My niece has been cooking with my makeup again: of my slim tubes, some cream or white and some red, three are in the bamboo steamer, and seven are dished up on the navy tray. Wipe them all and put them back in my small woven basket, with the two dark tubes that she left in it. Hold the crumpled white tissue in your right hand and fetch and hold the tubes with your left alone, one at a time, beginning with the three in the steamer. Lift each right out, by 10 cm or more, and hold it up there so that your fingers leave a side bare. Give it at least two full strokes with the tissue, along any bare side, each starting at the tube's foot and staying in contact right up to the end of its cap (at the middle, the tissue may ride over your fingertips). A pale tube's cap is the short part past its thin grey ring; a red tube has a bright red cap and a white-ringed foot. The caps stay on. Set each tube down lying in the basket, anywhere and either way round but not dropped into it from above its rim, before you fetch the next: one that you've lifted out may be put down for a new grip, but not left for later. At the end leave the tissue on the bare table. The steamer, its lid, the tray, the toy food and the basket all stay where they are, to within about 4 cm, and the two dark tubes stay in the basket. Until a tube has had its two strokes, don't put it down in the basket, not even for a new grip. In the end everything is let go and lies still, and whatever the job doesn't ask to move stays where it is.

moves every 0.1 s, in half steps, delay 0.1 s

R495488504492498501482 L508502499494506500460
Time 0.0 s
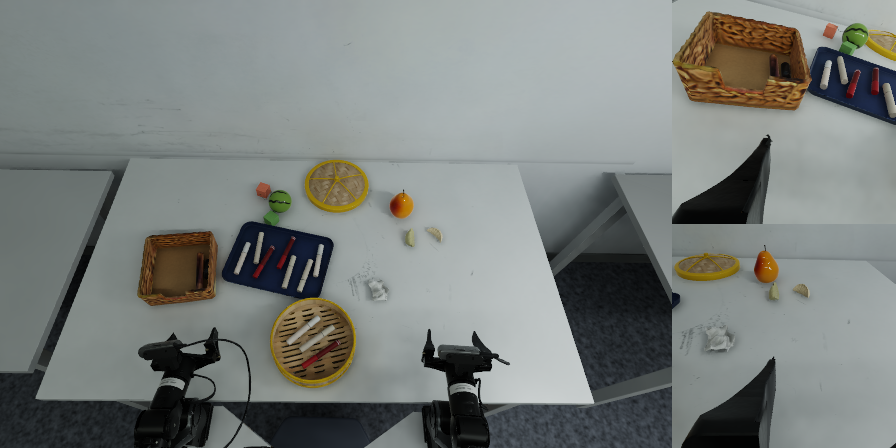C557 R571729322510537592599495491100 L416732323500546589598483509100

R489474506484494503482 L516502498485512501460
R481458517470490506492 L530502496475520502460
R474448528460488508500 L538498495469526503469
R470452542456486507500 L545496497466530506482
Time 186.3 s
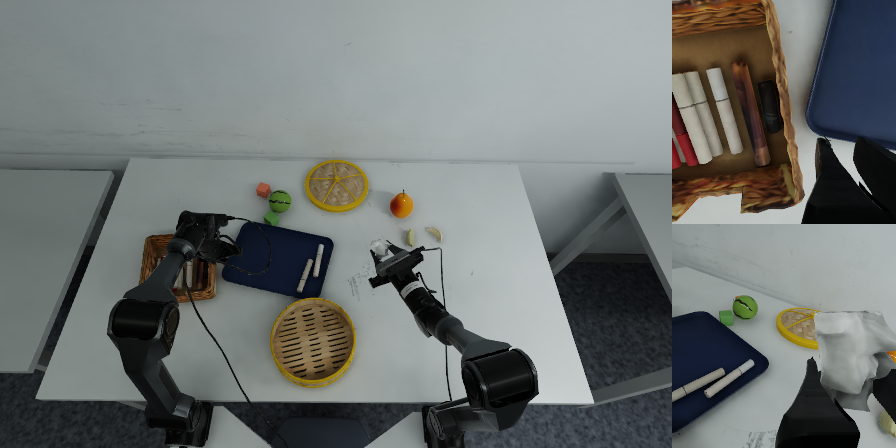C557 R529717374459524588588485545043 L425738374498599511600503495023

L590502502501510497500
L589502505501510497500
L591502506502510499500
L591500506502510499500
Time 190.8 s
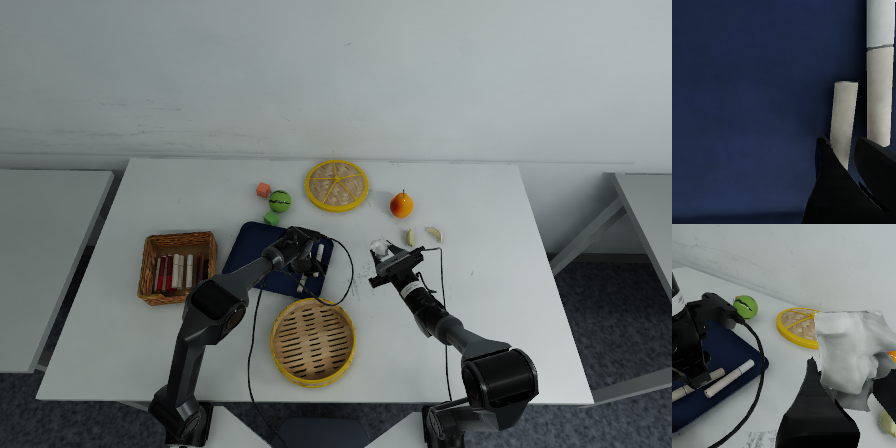C557 R529717374459524588588485545043 L479757376502599512596501472023

L503514501
L501512502
L500508500
L499506498
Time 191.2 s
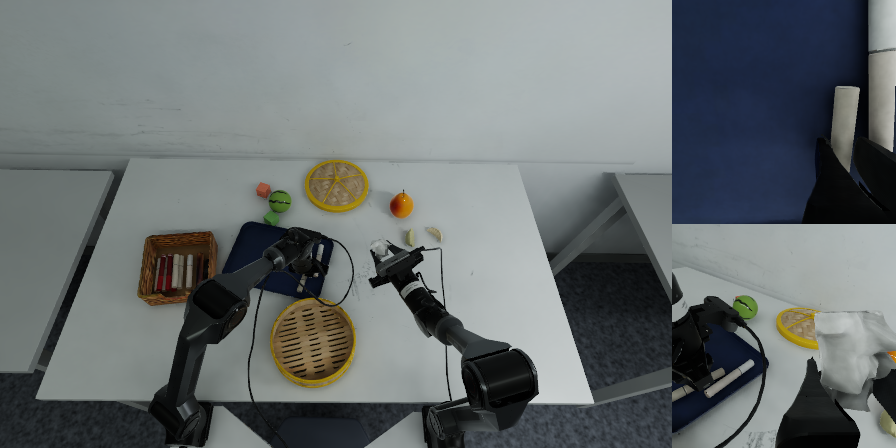C557 R529717374459524588588485545043 L479759376503599512596501471023

L499504498
L499504498
L499504496
L499504496
L499504496
hold
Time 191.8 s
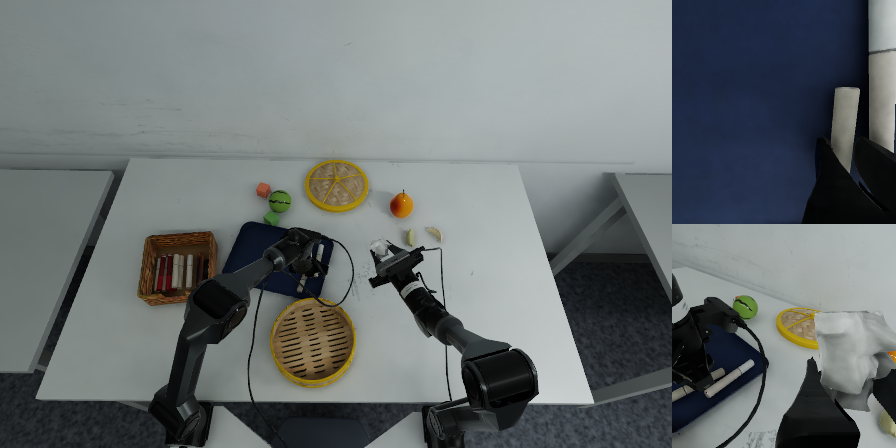C557 R529717374459524588588485545043 L479759376503599512596501471023

hold
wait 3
L500498500500502500477
L500498500498502501477
R485504499500496500500 L499482498500500500487
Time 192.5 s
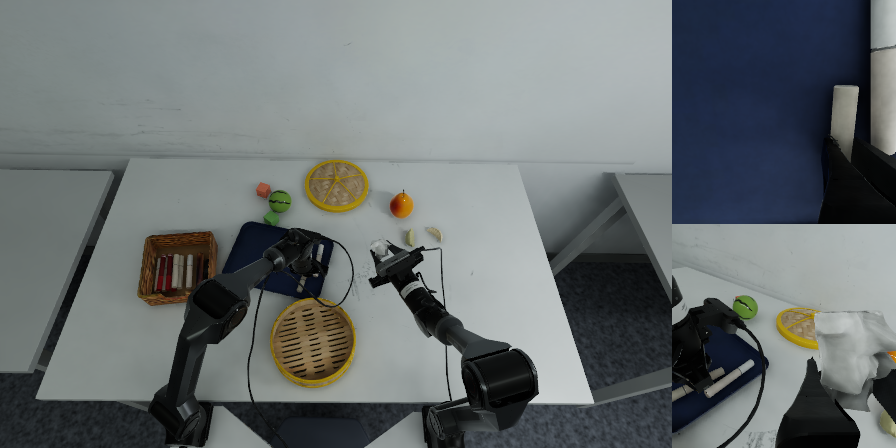C557 R529717374459524588588485545043 L479759376503599512596501471014

R469508496500492500500 L498464494500500500487
R454510495500488500500 L497436492499498496487
R446514496499488498500 L499412490501496491490
R446514498499488498500 L499398492502496487490
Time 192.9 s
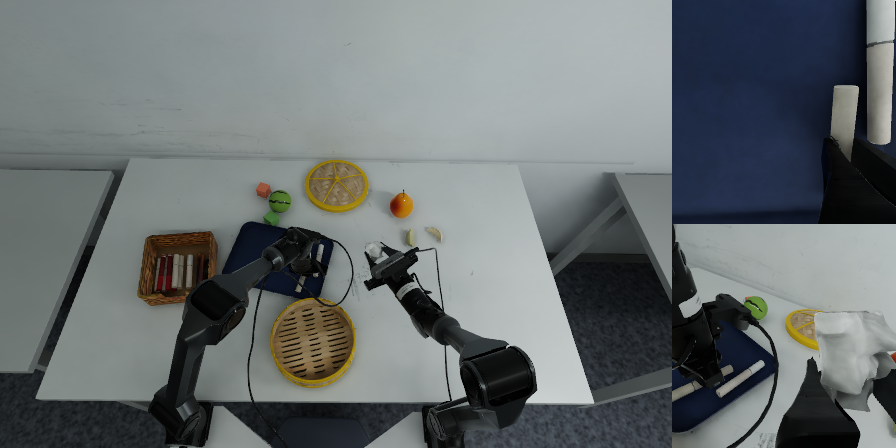C557 R523719372454524585585485550043 L478754375503599511596501471014

R445512500502488499500 L496396489500494483490
R445512500502488499500 L492398484500494481490
R445512500500488500500 L488400483500492481490
R445510500500488500500 L481404477500492481490
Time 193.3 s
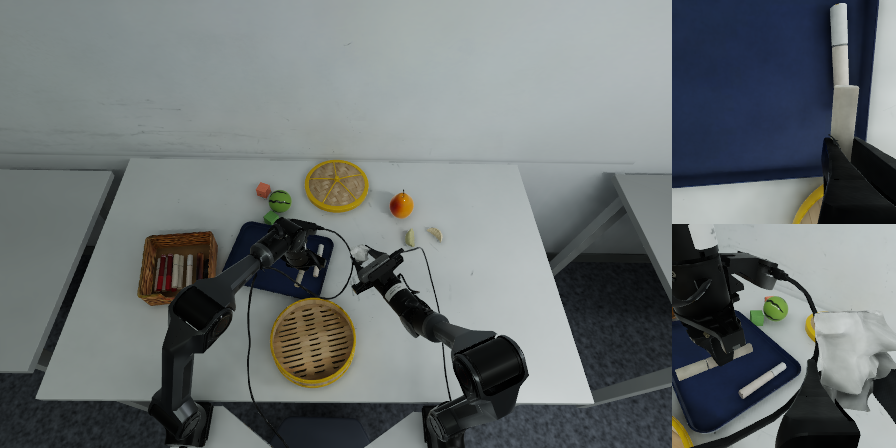C557 R514721371448525582581485557043 L478739372511599512596493473014

R445512500500488500500 L477408470498492482490
R445512500502488499500 L472414468498492482490
R442512499502488499500 L467420461498494482490
R442512499502488499500 L463422456498494482490
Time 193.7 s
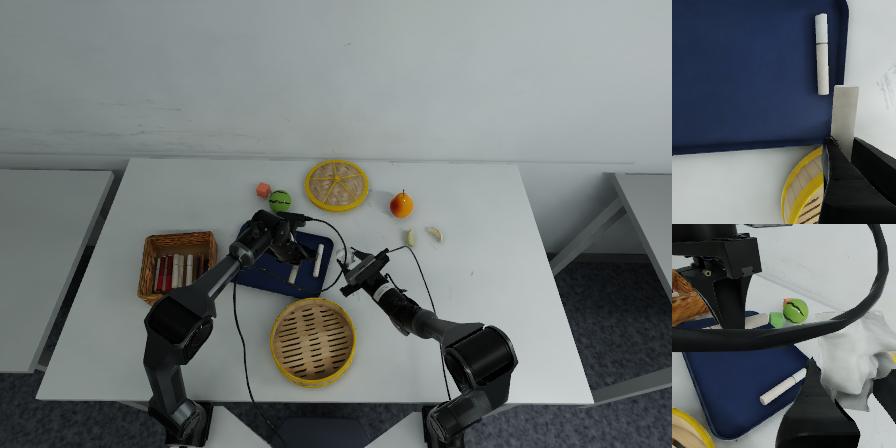C557 R505722370442525577576484563043 L475725368519597513596484477014

R444512499500488500500 L465426455498494482490
R442514499500486500500 L464428453498494482490
R438514499500486500500 L464430451497494480490
R444512499501488502500 L467438454496494482490
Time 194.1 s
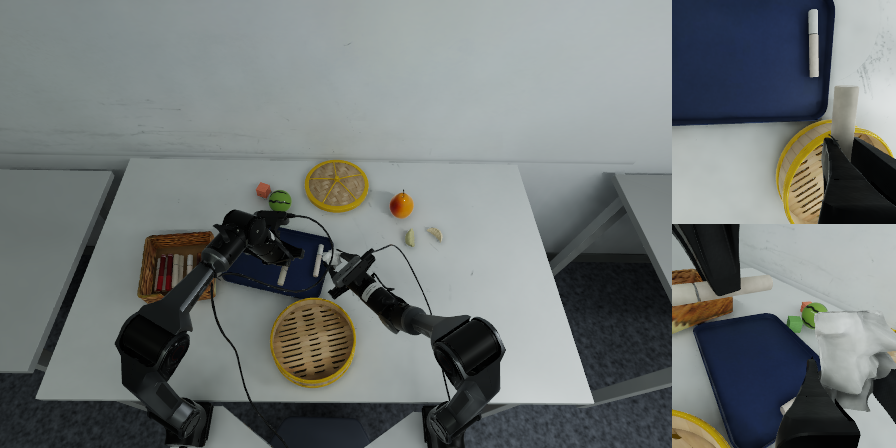C557 R496724369436525573572484568043 L469714361528595513595475481014

R434514498502484499500 L480458469498496488490
R425516499502482499500 L491478482498498494490
R420514503500480500500 L497490491
R427512505500482500500 L498492494
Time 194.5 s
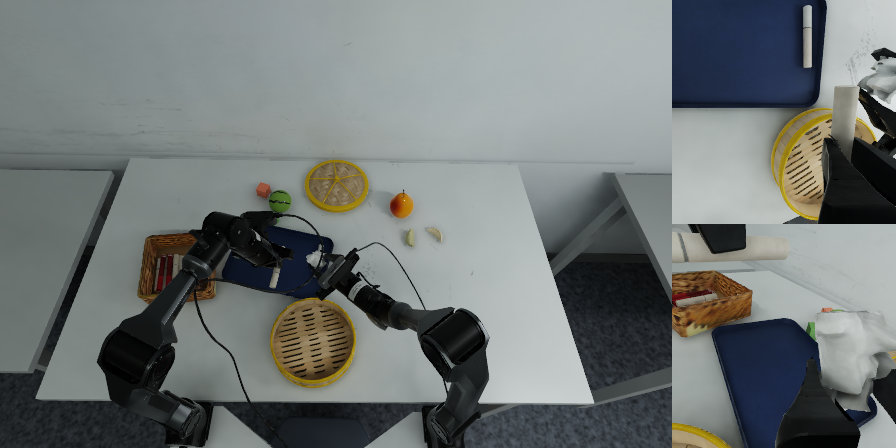C557 R485726369430524567565483574043 L466710358531594514594471482014

R439512507500486500500 L498492494
R451508505497488499500 L498492494
R461504503497490497500 L499492496
R469502503497492497500 L499494498
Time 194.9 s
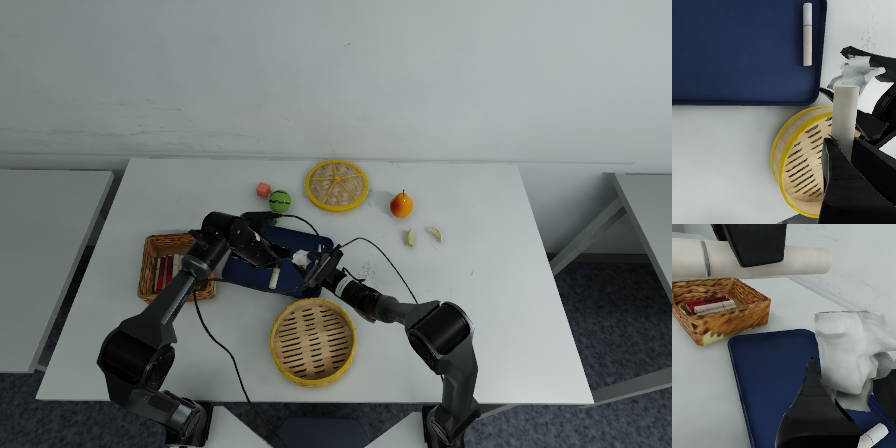C557 R476725370425523562560484579043 L466709357532594513594471483014

R473504503497492497500
R478506504497494497500
R478506504497494497500
R480506503
